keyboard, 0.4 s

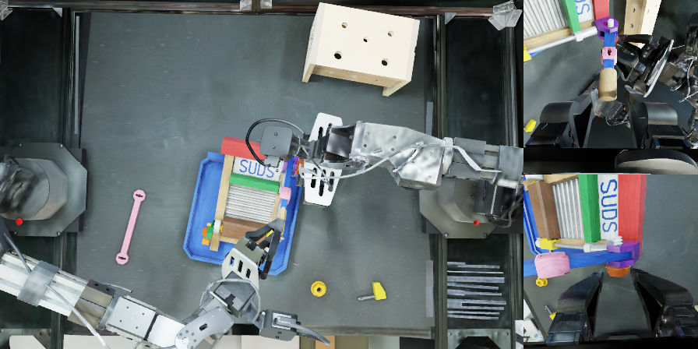R 95 699 47, -25 96 -8, 19 13 97, 34. L 39 615 -62, 63 52 59, 11 -80 58, 30. Camera 859, 2 100 5, 100 -2 0

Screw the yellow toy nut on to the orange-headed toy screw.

R> d16 r33 i2 q6 j1 x1 L> a31 r7 s30 k5 e1 z11
